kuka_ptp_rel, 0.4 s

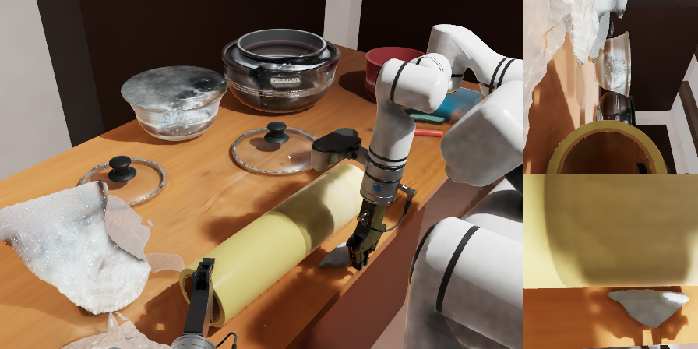R joints 85 90 -123 -104 -95 -99 279, 238 -15 24, 5 7 -100, 2 -100 -7, 13. L joints 2 -111 51 79 71 93 -183, 356 224 95, 65 -76 -2, 1 -3 100, 16. Camera -81 572 630, 57 -61 -55, -73 -68 0

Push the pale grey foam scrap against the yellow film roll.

R: PTP_REL {A1 0.00, A2 1.05, A3 -0.84, A4 0.99, A5 -1.08, A6 0.66, A7 -0.36}
R: GRIP(11.7)
L: PTP_REL {A1 0.85, A2 1.07, A3 2.86, A4 -2.32, A5 -2.56, A6 -1.32, A7 2.34}
L: GRIP(0.0)
